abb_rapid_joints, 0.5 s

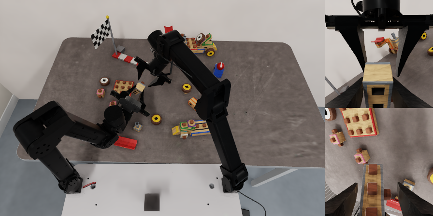R joints 33 136 140 -79 -28 54, 391 37 172, -6 52 -85, -32 -82 -48, 48. L joints -46 97 25 73 -23 30, 344 59 179, 93 -37 0, -32 -81 -49, 31. Camera -142 -32 836, 52 -1 -86, 0 -100 1
T_ROB_R: MoveAbsJ [32.8,135.6,140.3,-78.8,-27.5,53.7], vmax, fine, tool0;
T_ROB_R: g_MoveTo 47.8;
T_ROB_L: MoveAbsJ [-45.7,96.7,25.5,72.9,-23.2,30.5], vmax, fine, tool0;
T_ROB_L: g_MoveTo 31.1;

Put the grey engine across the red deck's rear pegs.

T_ROB_R: MoveAbsJ [32.7,135.6,140.7,-78.7,-27.9,53.6], vmax, fine, tool0;
T_ROB_R: g_MoveTo 48.3;
T_ROB_L: MoveAbsJ [-46.1,98.4,26.3,73.9,-23.8,31.1], vmax, fine, tool0;
T_ROB_L: g_MoveTo 0.0;
